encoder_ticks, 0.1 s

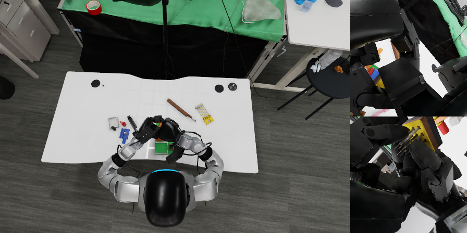R joints -29 -27 28 -33 -66 -21 38, 268 4 213, 57 0 -82, 17 98 12, 16, tips 5 74 132, 3 99 127, -42 45 65. L joints -19 42 -29 -32 -32 38 16, 269 11 214, -8 -89 -45, -98 16 -14, 33, tips 13 -64 127, 12 -105 132, -36 -43 61. Camera -3 -33 1091, 36 0 -93, -2 -100 0
1717,1742,2362,1668,1302,1803,2476,16,5,74,132,3,99,127,-42,45,65,1826,2527,1714,1681,1689,2477,2232,33,13,-64,127,12,-105,132,-36,-43,61

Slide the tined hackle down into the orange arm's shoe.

1717,1742,2362,1668,1301,1803,2477,0,5,74,132,3,99,127,-42,45,65,1826,2527,1713,1681,1692,2477,2232,0,13,-64,127,12,-105,132,-36,-43,60
